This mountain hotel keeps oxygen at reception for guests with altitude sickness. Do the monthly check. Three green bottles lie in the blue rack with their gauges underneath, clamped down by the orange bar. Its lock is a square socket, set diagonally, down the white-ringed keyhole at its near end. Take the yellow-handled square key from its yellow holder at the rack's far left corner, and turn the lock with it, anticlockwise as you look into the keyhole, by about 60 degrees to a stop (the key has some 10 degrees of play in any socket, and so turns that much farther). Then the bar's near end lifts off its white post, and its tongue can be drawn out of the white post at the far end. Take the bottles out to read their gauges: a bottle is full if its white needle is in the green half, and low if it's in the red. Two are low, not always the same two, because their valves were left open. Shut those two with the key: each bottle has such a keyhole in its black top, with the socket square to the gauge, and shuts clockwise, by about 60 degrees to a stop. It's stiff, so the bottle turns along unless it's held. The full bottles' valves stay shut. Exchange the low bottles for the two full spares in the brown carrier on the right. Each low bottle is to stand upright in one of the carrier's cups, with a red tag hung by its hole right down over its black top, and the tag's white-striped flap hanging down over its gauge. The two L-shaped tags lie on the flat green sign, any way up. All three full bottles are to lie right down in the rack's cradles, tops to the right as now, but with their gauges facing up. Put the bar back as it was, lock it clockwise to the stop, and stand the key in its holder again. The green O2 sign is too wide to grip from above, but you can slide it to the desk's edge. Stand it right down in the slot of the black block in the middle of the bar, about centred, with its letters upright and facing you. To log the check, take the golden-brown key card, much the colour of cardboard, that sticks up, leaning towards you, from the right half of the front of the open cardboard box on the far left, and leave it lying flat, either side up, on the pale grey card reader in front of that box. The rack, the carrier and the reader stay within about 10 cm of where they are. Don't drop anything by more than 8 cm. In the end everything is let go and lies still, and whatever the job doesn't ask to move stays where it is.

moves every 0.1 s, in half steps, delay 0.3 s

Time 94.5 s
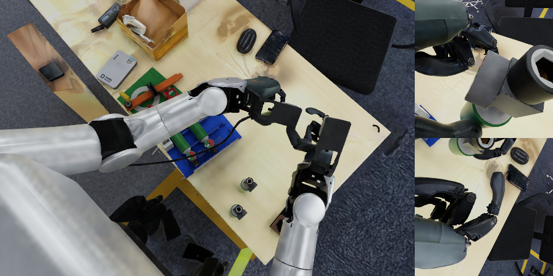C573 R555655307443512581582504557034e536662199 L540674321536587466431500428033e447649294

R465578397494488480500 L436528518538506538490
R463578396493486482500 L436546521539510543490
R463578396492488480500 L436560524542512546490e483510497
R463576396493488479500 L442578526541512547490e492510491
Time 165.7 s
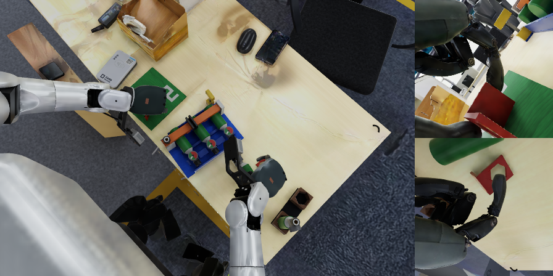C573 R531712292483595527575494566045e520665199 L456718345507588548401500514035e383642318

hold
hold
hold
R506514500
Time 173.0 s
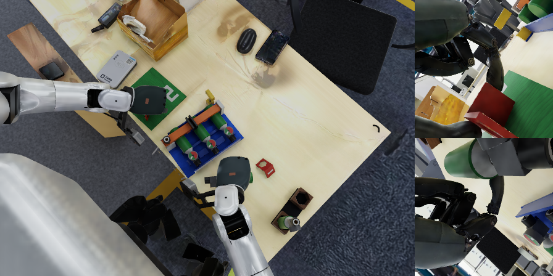C573 R520706284518598505497496600033e535664194 L456718345507588548401500514035e383642318

R572452476517520540490
R571452478517520540490
R569452479517520540490
R569450479517522540490
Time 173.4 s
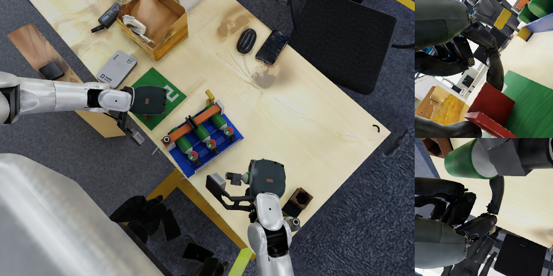C573 R533696281492599516513486598033e540665185 L456718345507588548401500514035e383642318

R568450481514522540490
R567450482514520540490
R565450483517520540490
R565452483518520538490
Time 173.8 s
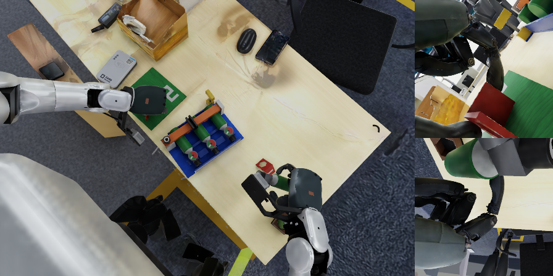C573 R549684277467589531535481592033e542665179 L456718345507588548401500514035e383642318

R557468486518520538490
R550484488515522538490
R537510489517526540490
R528530489520528540490
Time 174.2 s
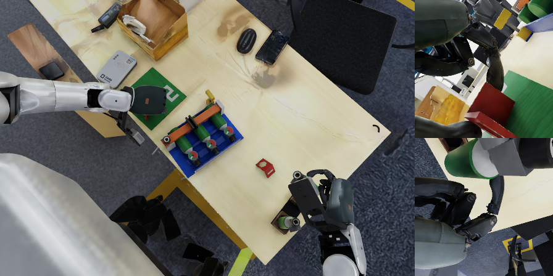C573 R563674274449571549554482582033e541665177 L456718345507588548401500514035e383642318

R510564490520530540490
R501584493518532538490
R492590494514526534490
R493586496514522528490
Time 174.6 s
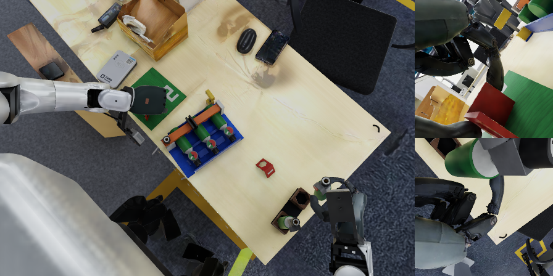C573 R571679271445548569574488567033e536667176 L456718345507588548401500514035e383642318

R494564500507514516490
R494546503500504506490
R499518504e511498503
R501502504
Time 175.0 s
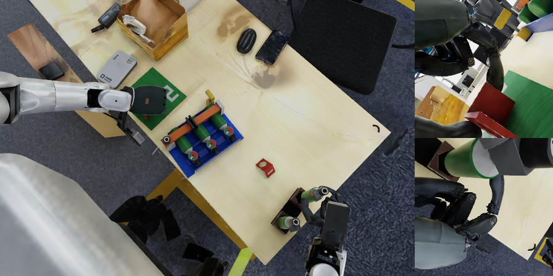C573 R570696270450532581585498553033e528669178 L456718345507588548401500514035e383642318

R506498500
R504498501
R504498501
hold
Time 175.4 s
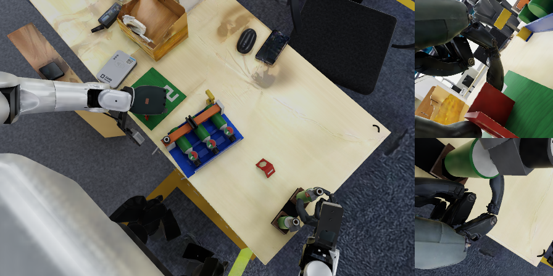C573 R570698270450531580584499553033e529669179 L456718345507588548401500514035e383642318

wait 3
R501508499
R504514499
R504520499
R503520500
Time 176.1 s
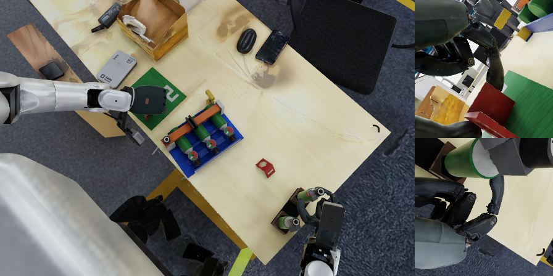C573 R570699270450531581585498553033e529668179 L456718345507588548401500514035e383642318

R500526500
R501528501
R500524503
R500516503
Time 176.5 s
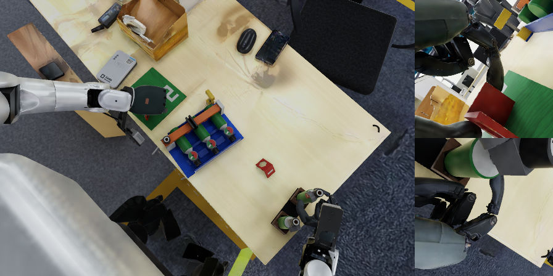C573 R571703270450531581585498553033e531668181 L456718345507588548401500514035e383642318

R499508501500500500523
R497502503500500500523
R497500503500498500515
R497502503500498500505
